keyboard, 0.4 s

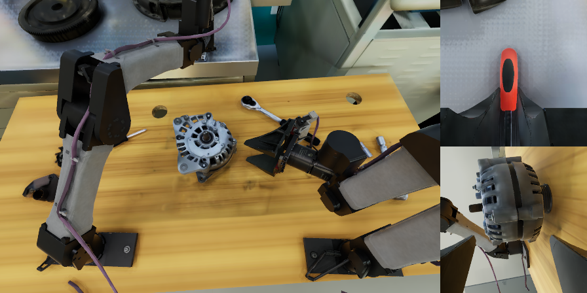R 68 459 192, -84 18 51, 14 98 -10, 86. L -58 452 600, 10 39 92, 100 -1 -10, 18. Camera 541, -2 91 41, 100 3 0

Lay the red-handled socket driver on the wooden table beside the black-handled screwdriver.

L> a1 r21 w2 i2 q1 l1 x18
